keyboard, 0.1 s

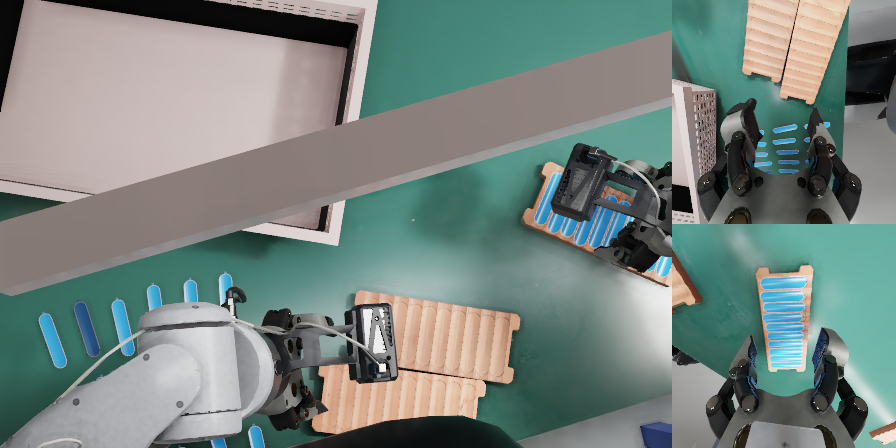R 294 1137 187, -32 94 14, 41 0 91, 81. L -23 1089 28, 37 93 4, 11 0 -99, 64. Camera 1186, 0 99 16, 100 0 0

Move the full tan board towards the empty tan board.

R> f2 x1 L> d1 f1 e1 x1
